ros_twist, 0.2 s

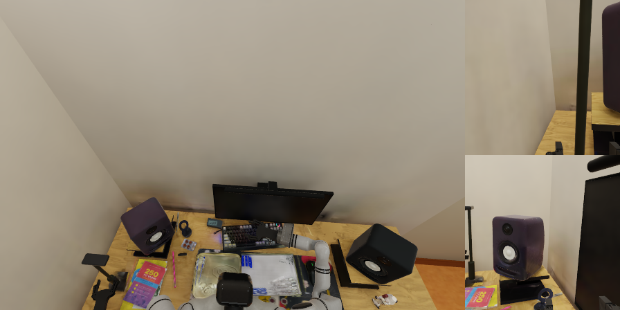R 357 -69 317, 31 92 -23, 95 -31 7, 61. L 133 594 171, 94 27 -22, 25 -96 -10, 62. Camera -59 15 1289, 68 1 -73, 4 -100 2

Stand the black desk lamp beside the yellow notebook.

right_twist: {linear: {x: 0.000, y: 0.000, z: 0.000}, angular: {x: 0.00, y: 0.00, z: 0.00}}
right_gripper: {position: 0.062}
left_twist: {linear: {x: -0.043, y: -0.017, z: 0.001}, angular: {x: 0.00, y: 0.00, z: -0.01}}
left_gripper: {position: 0.062}
